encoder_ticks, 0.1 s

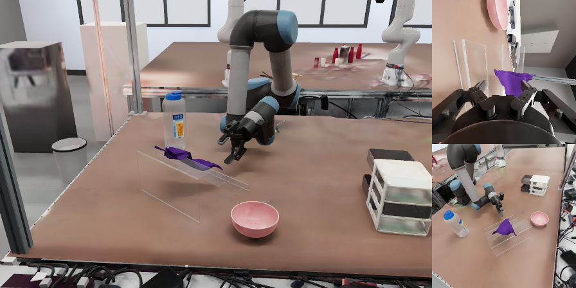R joints -199 -51 131 -236 -109 -82, 576 -145 120, 71 -59 -38, 29 -24 93, 85. Camera 1681 -124 632, -92 -4 -40, -4 100 0
-221,1464,3537,-639,810,1112,85

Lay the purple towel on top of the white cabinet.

-223,1470,3529,-637,812,1112,80
